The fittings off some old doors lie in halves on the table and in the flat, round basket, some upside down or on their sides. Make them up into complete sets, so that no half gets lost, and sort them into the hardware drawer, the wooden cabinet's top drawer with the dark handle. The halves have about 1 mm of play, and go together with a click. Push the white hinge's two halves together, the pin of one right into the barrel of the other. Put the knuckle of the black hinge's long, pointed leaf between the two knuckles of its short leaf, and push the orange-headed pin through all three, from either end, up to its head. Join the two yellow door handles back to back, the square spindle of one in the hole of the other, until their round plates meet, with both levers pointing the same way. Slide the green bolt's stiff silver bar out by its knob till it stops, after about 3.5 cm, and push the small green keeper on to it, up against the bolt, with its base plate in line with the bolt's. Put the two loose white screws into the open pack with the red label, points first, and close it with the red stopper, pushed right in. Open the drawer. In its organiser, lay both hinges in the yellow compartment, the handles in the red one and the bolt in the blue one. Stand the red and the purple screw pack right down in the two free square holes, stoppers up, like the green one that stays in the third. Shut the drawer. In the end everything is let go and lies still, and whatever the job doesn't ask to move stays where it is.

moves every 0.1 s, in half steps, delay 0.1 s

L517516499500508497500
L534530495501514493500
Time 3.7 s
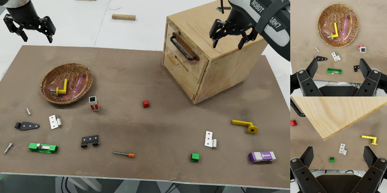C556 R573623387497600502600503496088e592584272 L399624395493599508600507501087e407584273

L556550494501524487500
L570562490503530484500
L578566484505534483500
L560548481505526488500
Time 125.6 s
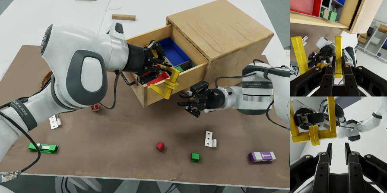C556 R528633337414462467485582444025e592584271 L518614359575560530538425554013e405583242

R501510496 L511478611493506532490
R501506499 L510482613493506532490
L510486613493506532490
L508500611492506533490
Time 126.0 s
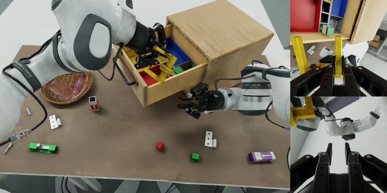C556 R528635336414462467485582445025e592585272 L516613373564572525553434553013e412582256

L508514611492508533490
L509522604493506532490
L511542584493508532490
L510560565492508533490
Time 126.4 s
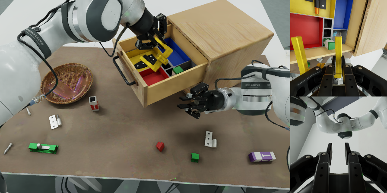C556 R528635336414462467485582445025e592585272 L515618387551583520567446551013e419585271

L510568546492508530490
L512574526492508530490
L515578508492508530490
L515578495495510530490
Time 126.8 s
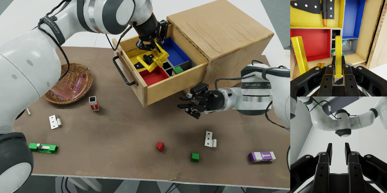C556 R528635336414462467485582445025e592585272 L513631391538592514578461549013e425589281

L516576485493510529490
L513576479493510529490
L512558484494506522490
L512542489498502514490
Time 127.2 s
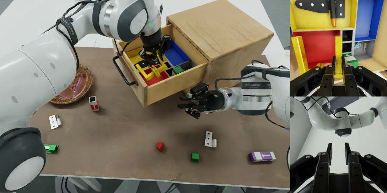C556 R528635336414462467485582445025e592585272 L514644389524597508586475545013e428591285

L511538496499500507490
L510544498
L508554497
L510558498
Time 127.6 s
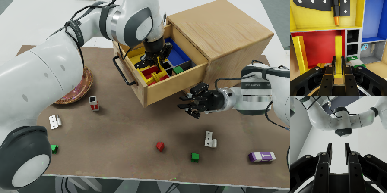C556 R528635336414462467485582445025e592585272 L514650388521598506587478544013e430593286

L511548499
L511540499506498500490
L511532499507498498490
L513528498507500498490
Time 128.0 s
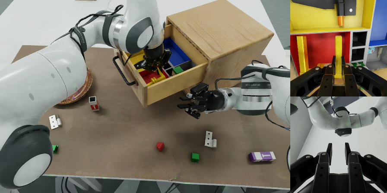C556 R528635336414462467485582445025e592585272 L514658389521598505587479545013e430593286

L511524496506500500490
L510516495
L511514496
L511514499507500498490
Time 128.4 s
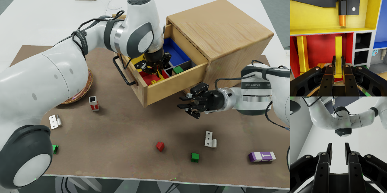C556 R528635336414462467485582445025e592585272 L514661388521598505587479545013e430593286

L511516499507500498490
L510514498507500498490
L511512496
L511506496
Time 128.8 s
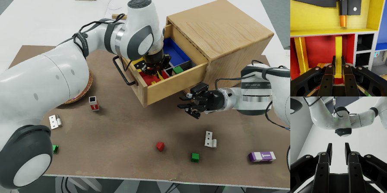C556 R528635336414462467485582445025e592585272 L514663389521598506586479546013e430593286

L511502496
L511500496
L510500498
L507500495
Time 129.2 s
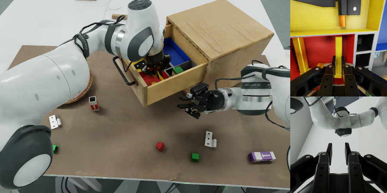C556 R528635336414462467485582445025e592585272 L515664389521597507586478545013e430593286

L502500494
L500500494
L498500493
L498500496
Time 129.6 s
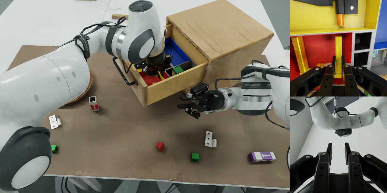C556 R528635336414462467485582445025e592585272 L515663389522597509587477544013e430592285

hold
hold
hold
hold
L500500500499498501514
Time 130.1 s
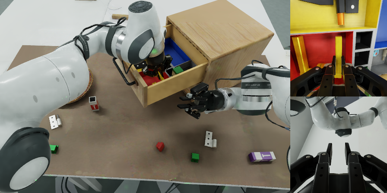C556 R528635336414462467485582445025e592585272 L515663388522597509587477544013e430592285

L500500500499498501512
L500500500499500501512
L500500500499500501505
hold
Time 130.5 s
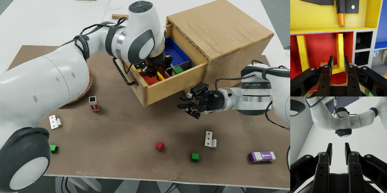C556 R528635336414462467485582445025e592585272 L515663388521597509586477545025e430592285

hold
hold
hold
hold
hold
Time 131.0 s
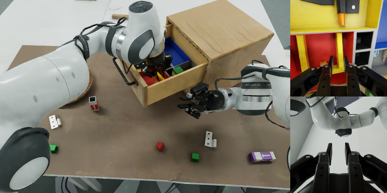C556 R529635336414462467485582445025e592585272 L515664388521597509587477545025e430592285

hold
L499484501
L494470500
L489440498
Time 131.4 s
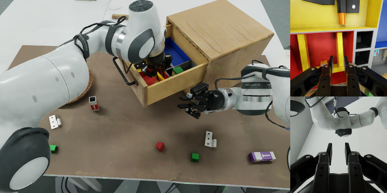C556 R529635336414462467485582445025e592585272 L515662388521597508587478545025e429592285

L480416496
L473392497501506499500
L466378502503510497500
L447376506505526497500
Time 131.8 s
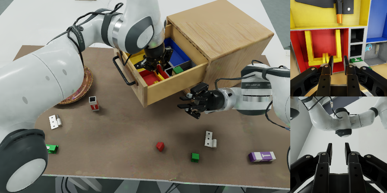C556 R529635336414462467485582445025e592585272 L513648387521597508587478544025e428591284

L428380509507540495500
L414412504507544495500
L410440495504542493500
L411462486504540493500
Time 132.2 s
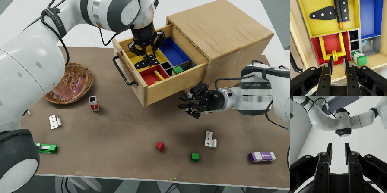C556 R529635336414462467485582445025e592585272 L501632388522597509593477528025e424589281

L437482481502532491500
L433496473502532491505
L427506465502532491505
L414508461504536493505
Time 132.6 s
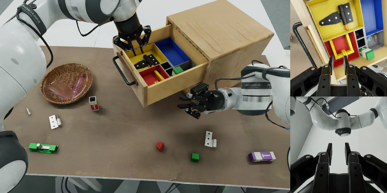C556 R529635336414462467485582445025e592585272 L491629387523597507596476514029e420587277

L427508465502528491500
L425512461504530490500
L424518456505532491500
L415522454506534490500
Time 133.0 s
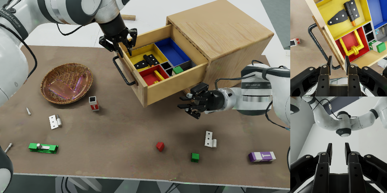C556 R529635336414462467485582445025e592585272 L479629384525597506597475501030e416584271

L431520460506528490500
L431522460508528488500
L430526459508530488500
L421530459509534487500
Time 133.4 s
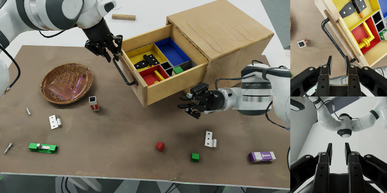C556 R529635336414462467485582445025e592585272 L467632379526597504596475487030e412583264

L437526468509526487500
L437528466509528487505
L435532464512530487505
L430536462512532487505
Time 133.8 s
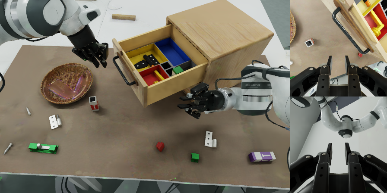C556 R529635336414462467485582445025e592585272 L456635375527596502593474474034e408582257

L444530469512526487500
L443532468513526485500
L441534467515528486500
L433540464516530485500
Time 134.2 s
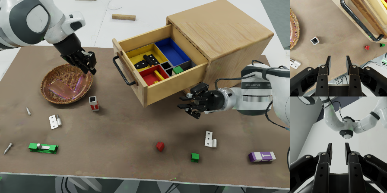C556 R529635336414462467485582445025e592585272 L446639370529596500588473461035e405582252

L447534472515524486500
L446536471515526486500
L444538469516528485500
L436544467516530485500
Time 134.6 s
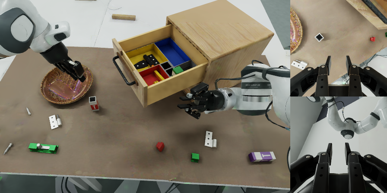C556 R529635336414462467485582445025e592585272 L436644365531595499582472449035e402582246

L449536473515524486500
L446538471516524488500
L444542469519528488500
L436548467519530488500
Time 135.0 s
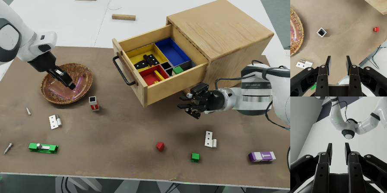C556 R529635336414462467485582445025e592585272 L427649361535594498574471439035e400583242

L447540472518524489500
L443542471516524491506
L441546470518528492506
L434552466521530492506
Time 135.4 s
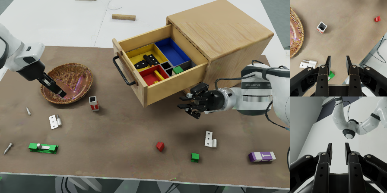C556 R529635336414462467485582445025e592585272 L418655356538593497564471429040e398583238

L446544474518524492500
L446546471518524492500
L443550468519528493500
L437556466521530492500
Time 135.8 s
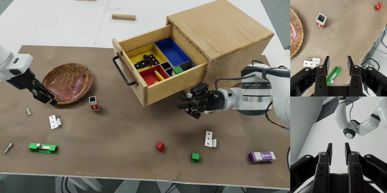C556 R529635336414462467485582445025e592585272 L408661351540592496554473420041e396584236

L449546473519524493500
L450548472519524493500
L447552469521526492500
L440558465521530492500
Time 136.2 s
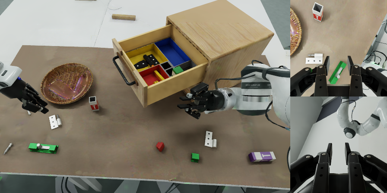C556 R528635336414462467485582445025e592585272 L400668346541591495543476413041e394585234

L452548473518524492500
L453550472519524493500
L453554472521526492500
L446562468522528493500
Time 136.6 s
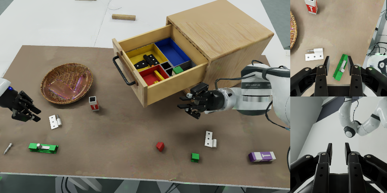C556 R528635336414462467485582445025e592585272 L391675341543590494531479407041e392585233

L456552474519522493500
L457556473519524493500
L456560472521526492500
L448570468522530493500
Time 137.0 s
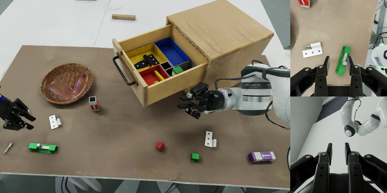C556 R528635336414462467485582445025e592585272 L384682336545589494519484403041e390586232

L457560476519522493500
L460564478518522495500
L465564479518524495500
L466566481517524496500
